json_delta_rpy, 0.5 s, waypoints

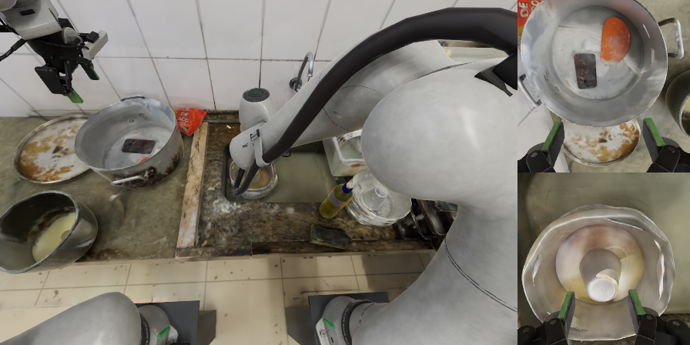R 513 -29 168, -1 0 -100, 0 -100 0, 64. L 570 420 471, 0 1 -100, -100 9 0, 90. Camera 73 1 864, 51 -6 -86, -4 -100 5

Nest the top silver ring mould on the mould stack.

{"right": {"position": {"x": 2.3, "y": 1.0, "z": -27.1}, "rotation": {"roll": 0.1, "pitch": -0.2, "yaw": 0.0}, "grip": 0.70}, "left": {"position": {"x": 0.1, "y": 0.0, "z": 0.0}, "rotation": {"roll": 0.0, "pitch": 0.1, "yaw": 0.0}, "grip": 1.00}}
